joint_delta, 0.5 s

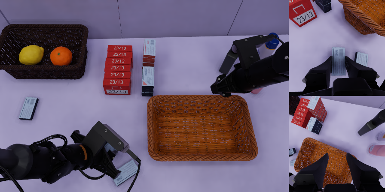R joints 3 91 -55 22 38 -35, 349 -238 147, 32 28 -90, 37 -92 -16, 53. L joints -47 103 -24 -1 -16 -6, 208 80 35, 37 -34 -86, -68 -74 0, 35. Camera 32 -19 685, 47 -1 -88, -1 -100 0

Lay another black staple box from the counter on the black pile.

R312397673625392213501 L500491502502503501497
